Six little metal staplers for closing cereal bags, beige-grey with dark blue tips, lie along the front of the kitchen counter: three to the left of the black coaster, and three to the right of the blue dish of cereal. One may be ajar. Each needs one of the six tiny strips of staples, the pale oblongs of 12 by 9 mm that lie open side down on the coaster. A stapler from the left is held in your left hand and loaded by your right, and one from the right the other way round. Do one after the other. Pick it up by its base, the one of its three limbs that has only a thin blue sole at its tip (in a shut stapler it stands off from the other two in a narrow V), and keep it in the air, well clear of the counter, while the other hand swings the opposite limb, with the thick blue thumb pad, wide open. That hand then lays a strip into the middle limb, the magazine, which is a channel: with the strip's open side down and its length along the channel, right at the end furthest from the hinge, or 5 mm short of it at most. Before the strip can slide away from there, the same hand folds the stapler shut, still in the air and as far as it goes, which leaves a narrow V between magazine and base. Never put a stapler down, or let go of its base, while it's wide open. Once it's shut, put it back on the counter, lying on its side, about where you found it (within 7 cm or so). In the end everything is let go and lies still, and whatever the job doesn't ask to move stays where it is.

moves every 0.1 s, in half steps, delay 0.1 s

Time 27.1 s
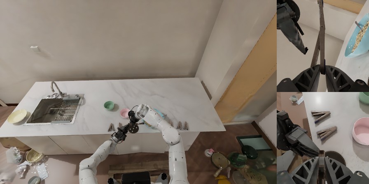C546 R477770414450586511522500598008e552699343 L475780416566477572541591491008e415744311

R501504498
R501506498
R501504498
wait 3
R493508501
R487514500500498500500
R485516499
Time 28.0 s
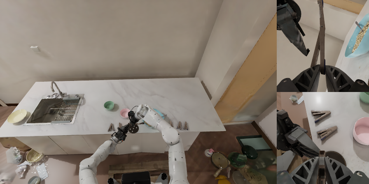C546 R476771414451586511521500598008e551699343 L475780416566477572542590491008e415744311

R488512498497498501500
R492510498
R498512499
R501510498
R502508501
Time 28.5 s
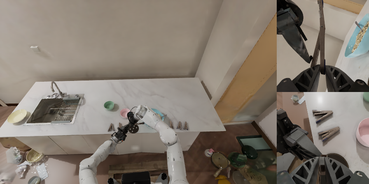C546 R474774414450586509520501598008e548701343 L475780416566477572541591490008e415744311

R503506504
R504506505
R503506504
R504506502
hold
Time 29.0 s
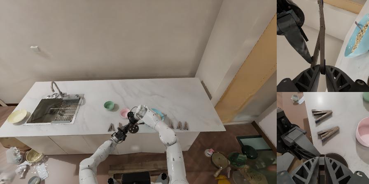C546 R474775414450586509520501598008e547702343 L475780416566477572541590490008e415744311

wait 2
R500502500500500500505
R500502500500500500505
R501500498
hold
R501488498
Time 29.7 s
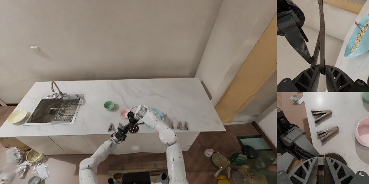C546 R475775415450586510520501598011e548702343 L475780416566478572541591490008e415744311

R501476498
R515464497
R529456497 L501504498
R523466503 L501504498
R508480506 L501504498
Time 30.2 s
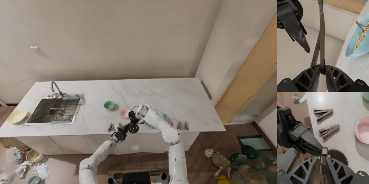C546 R478771413451587509520501598011e552699343 L475779416566477572542590491008e415744311

R496488503 L501504498
R495490502 L501504498
R496492503
R497496501
hold
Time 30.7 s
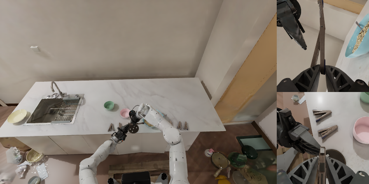C546 R479769414450586509520501598011e553698342 L475780416566477572542590491008e415744311

hold
hold
hold
R528472494501500498489
R556446489501500498489
R581434493
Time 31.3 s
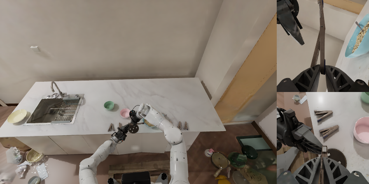C546 R481766412450586509519501598001e556696342 L475780416566477572542590491008e415744311

R588440492502502496500
R586456491
R577468491
R565480491499502497500
R565498491
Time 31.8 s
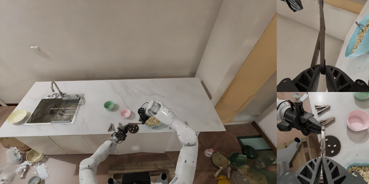C546 R500754409452587509520501598000e572688337 L475780416566477572542590491008e415744311

R569512489500500496500e550510479
R565518489e546514481
R543538491
R531558493
R505558496
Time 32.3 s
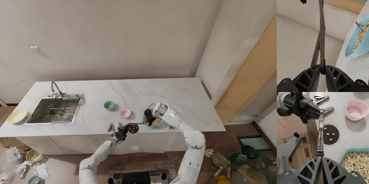C546 R513758407453588510520499598000e581689333 L475780416566477572542590491008e415744311

R479546500
R460500504
R454460505
R446444512
R440448516
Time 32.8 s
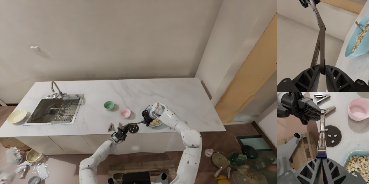C546 R506760408454588509520501598000e576691336 L475780416566477572542590491008e415744311

R432466514
R428478512e445506519
R429496510e443514518
R432512509
R436526509
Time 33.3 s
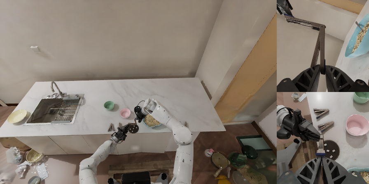C546 R490753412453588510520500598000e564690340 L475780416566477572542590491008e415744311

R436534509
R444548507
R453552503
R471538499
R481534497
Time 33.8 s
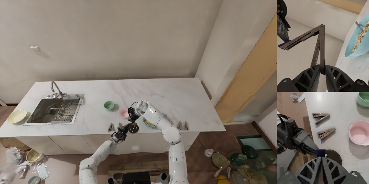C546 R477761414454588510520500598000e550695342 L475780416566477572542590491008e415744311

R487534502
R488536501
R491532500
R496522498
R499518497
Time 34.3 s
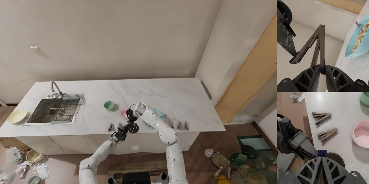C546 R474767415453588509520500598000e546699343 L475780416566477572542590491008e415744311

R500518500
R501520498
R503520499
R503522499
R502520501
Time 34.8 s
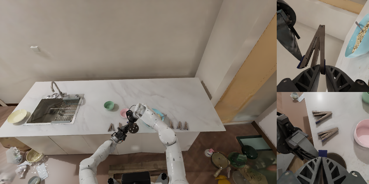C546 R474771414453588509520500598000e546701343 L475780416566477572542590491008e415744311

R503512499
R503508499
R503508499
R503508499
R503506499
R503506499
R503506499
R503504499
R515478497
R525450495
R525442500
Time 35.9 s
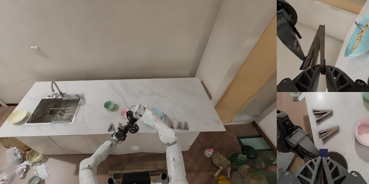C546 R475770414454588508520501598000e547701343 L476780416566477572541590491008e414744310

R513460505504500502531 L496502498488488501494
R504482502501500503531 L492504498477476501494
R499492502499500502521 L490500488475476500494
R497494501499500502505 L489498487475476500494
R496494503 L477498488474474498494
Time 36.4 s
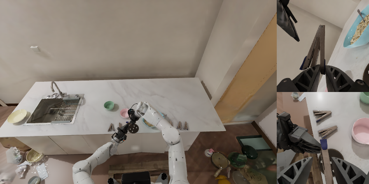C546 R478765414454588509520501598030e551697343 L472780416552490585542589484008e406741306

R497496501 L474496489475474496494
R497496501 L468498488475474496494
L464498488474474493494
L456498488475474491494
L455498490477474492494
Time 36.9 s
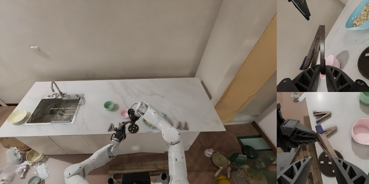C546 R478764414453588509520501598031e550697343 L462780414528510595552582476008e398737299

L451498490477474492494
L449498489476474490494
L444496491477474488494e489504478
L443496493480474487494e491506479
L438500493481472485494
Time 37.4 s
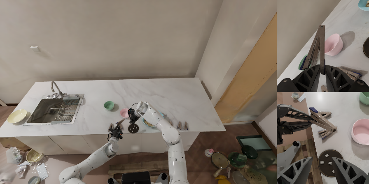C546 R478764414453588509520501598031e550697343 L448780412506530595565571473008e394736295

L438502493480472487494
L440504493481472485494
L439506495482472484494
L439510495482472484494
L438512497483470484494
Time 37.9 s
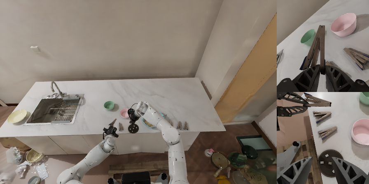C546 R478764414453588509520501598031e550697343 L433781410488548587581555480008e393737293

L443518497484470483494
L449522498483472480494
L449526498485472481494
L451526499488472480494
L456532497486470479494
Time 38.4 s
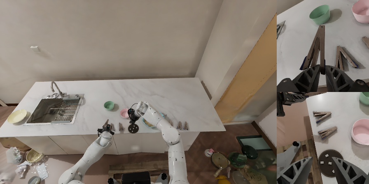C546 R478764414453588509520501598031e550697343 L419786410477563574592538497008e395739294

L458532498486470479494
L466536500490472477494
L464538499491470477494e512502515
L470542500491470477494e515500519
L476540503493470478494
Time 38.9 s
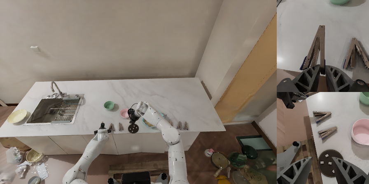C546 R478764414453588509520501598031e550697343 L410795409473575560596519520008e399742297

L485544503494470477494
L487544502493472478494
L491530500496482486494
L495522502499490493494
L499526502500494496494
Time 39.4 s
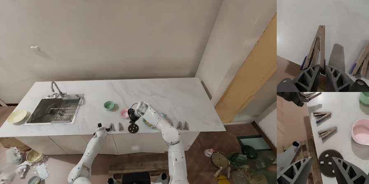C546 R478764414453588509520501598031e550697343 L406804410474582551592504540008e404744301

L503528499498496495494
L501524498498496495494
L501520498
L501520498499496497494
L501520498499496497494
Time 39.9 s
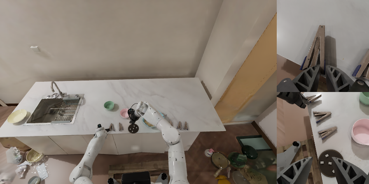C546 R478764414453588509520501598031e550697343 L406809410475583550590501543008e406745302

L503520499499496497494
L500514500
L503508499
hold
hold
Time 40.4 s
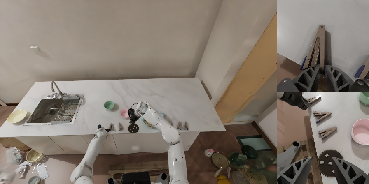C546 R478764414453588509520501598031e550697343 L406811410475584549589500545008e407746302

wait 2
L501502498500500500514
L501502498500500500508
L506484489500500500505
L510466481
L507466486500518500500
L507476495498534499500
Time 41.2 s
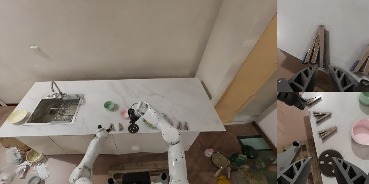C546 R478764414453588509520501598031e550697343 L408808408477584549590499543016e405746300

L506480497499536502500
L516480499499538502500
L522484500499538502500
L520488504499536502500
L512494502499522502500e481468506
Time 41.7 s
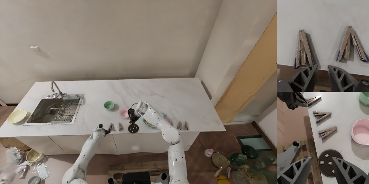C546 R478764414453588509520501598031e550697343 L414804408495584554600499510016e398740297

L505496503499518502500e482466509
L509496505499524502500
L507498504499522502500
L504502502499518502500
L503506504499518502500
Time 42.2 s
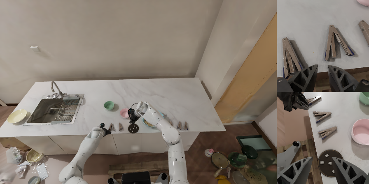C546 R478764414453588509520501598031e550697343 L418803409507584553599499489016e395734299

L502508505499516502500
L501506507499514502500e498474517
L502502505500508500500e498478512
L492498503
L491500500
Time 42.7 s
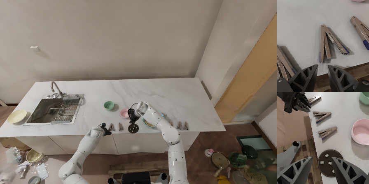C546 R478764414453588509520501598031e550697343 L420804410513585552597499477016e395730302

L494500499
L494500499
L496500500
hold
hold
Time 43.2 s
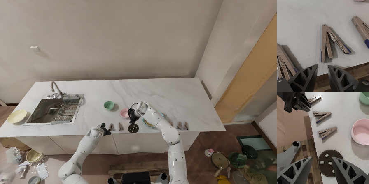C546 R478764414453588509520501598031e550697343 L419804410512585552597500477016e395730302

L500514504
L503526508
L505530507
L504522505
L503518504
L504516505
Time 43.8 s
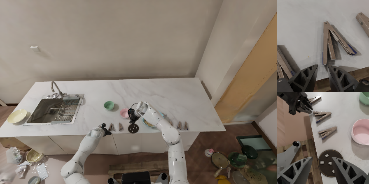C546 R478764414453588509520501598031e550697343 L419809412512585552597500478016e397731304

L506516505
L504512505e507494513
L504506505e506490514
L501500507
L503500511499500502494
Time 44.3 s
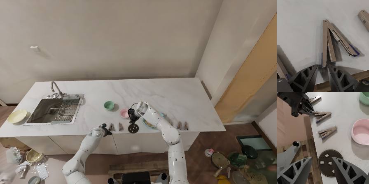C546 R478764414453588509520501598031e550697343 L420812413512585552597499478016e398731306

L507500513497502501494
L505500507500502500487
L501500503500500500490
L500502500500500500493
L500502500500500500494
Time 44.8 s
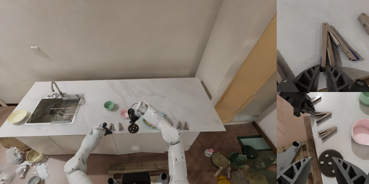C546 R478764414453588509520501598031e551697343 L420811415513585552597499477008e399730308

L501502498500500500494
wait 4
R501498498502504501500 L500470500501498494494
R503498499502508501500 L503440499503496486494
R504498497 L497440505507496488494
R505496498502512501500 L508444506508494481494
R505494498502522501500 L519438503511492470494
R512494495501524503500 L525434504513492466494
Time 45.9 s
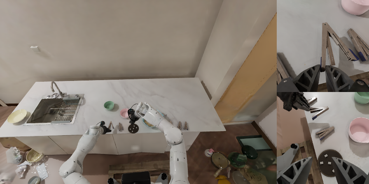C546 R478763414454588514528499596031e555697342 L422800415522580555597486481008e395728304

R514498494501522503500 L533442502513492466494
R515500492502522501500 L550448504513494466494
R515498492502522501500 L553454503513494466494
R517498489501522503500e536500492 L562460503513494466494
R519500490499522502500e533496493 L564466502512494468494
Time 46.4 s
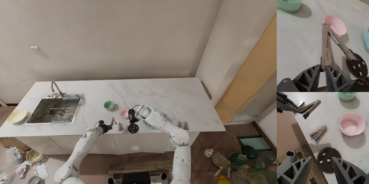C546 R480761413456586525548499588031e564700341 L433786416541563566589458484008e391730297

R517496498501514498500 L542480502508498481494
R513494498502514501500 L546486502508498481494
R514498494502518501500 L564478507512496473494
R515504490500514500500e517484493 L558486501508500477494
R515504490500514500500e516474495 L554492501507500479494
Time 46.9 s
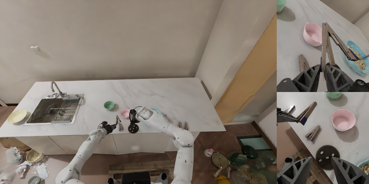C546 R483761412459585533561500579031e569700339 L447781416551547572579441483008e393735295

R520488501505518498500 L564488507512496473494
R513488498504514500500 L558494501508498477494e524536497
R513498493502514501500 L558498501507500479494
R515500492500518500500e512478495 L564496507512498473494
R513502493500514500500e507470495 L555502502508498477494
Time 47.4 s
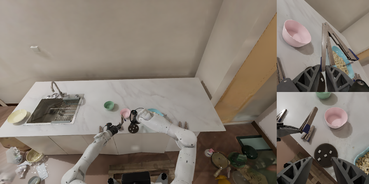C546 R486760412463584540573499569031e572698338 L461779417557529576565427479008e398742295

R514490498504514500500 L553506503508498477494
R514490498504520502500 L559498508510496472494
R512498495501514498500 L548504503507498479494
R508500493501512498500 L538502504508498481494
R507500495502516501500e501488498 L537498506509498478494
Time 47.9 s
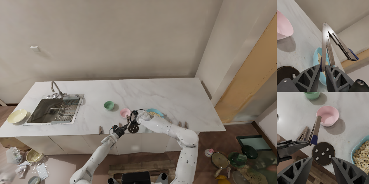C546 R489759412469583546582499557031e574695337 L475780418560511579549417474008e407750296

R505500494500514500500e501488498 L542502502508500477494
R506498497501506498500 L518502505504498488494
R500498496500506500500 L513500505504498488494
R505502496500510500500 L518496505507498483494e536520501
R503502495501508498500 L521500502506498485494e539522503
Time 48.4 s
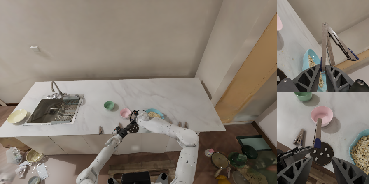C546 R490759412473582550588500548031e574694337 L482780418560497580537412469008e415755297

R501504494501506498500 L513500505505498487494
R501504494500506500500 L511498506504498488494
R501506494 L511498506507498483494
R500508496 L512496504511498479494
R502508496 L511502506509498478494
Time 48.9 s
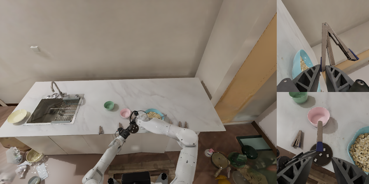C546 R490759412475582552590500543031e573694338 L487780418559484579524410464008e423759298

R502506496 L505500507505498487494
R504504497 L499500506
R504502497 L496494503
R504502497 L498494504
R504502497 L498494504
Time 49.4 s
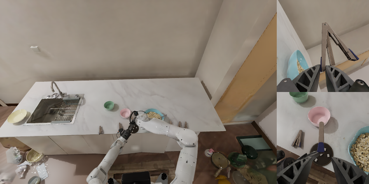C546 R490759412475582552590500543031e573694338 L488781419556478579518409462008e429760300

R504502497 L499496502
hold
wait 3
R488522510
R478542520
R479548518
